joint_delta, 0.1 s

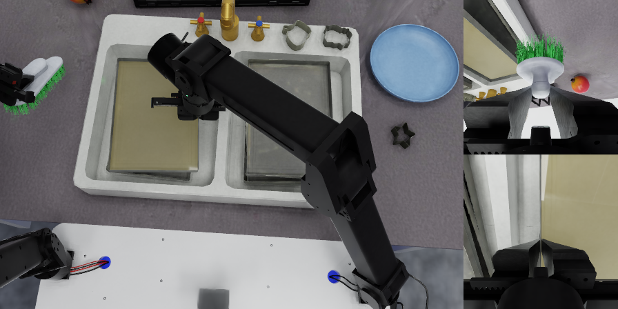R joints 48 129 116 -67 4 45, 310 56 73, 13 9 -99, -9 99 8, 2. L joints 21 72 77 -68 24 37, 290 338 226, 50 -23 -83, 38 92 -2, 23. Camera -14 -32 816, 31 2 -95, 7 -100 1

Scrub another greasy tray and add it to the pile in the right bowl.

R492472507512434418498 L431546575443510551477
